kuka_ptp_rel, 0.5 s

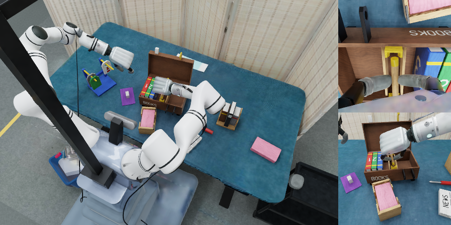R joints 78 -89 -3 -51 -125 50 2, 445 0 114, 29 4 -96, -14 99 0, 8, tips -1 99 113, -14 108 146, -15 87 76, -34 78 72, -51 80 66. L joints -55 -65 -14 -51 -22 -68 144, 430 205 201, -2 -1 -100, 11 -99 1, 28, tips 2 92 123, 21 119 149, 21 87 84, 37 78 73, 54 80 67. Camera -237 -341 1155, 48 22 -85, 42 -91 1

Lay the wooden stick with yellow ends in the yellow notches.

R: PTP_REL {A1 2.28, A2 -4.03, A3 -4.49, A4 10.68, A5 -2.67, A6 5.85, A7 14.53}
R: GRIP(0.0)
L: GRIP(33.5)
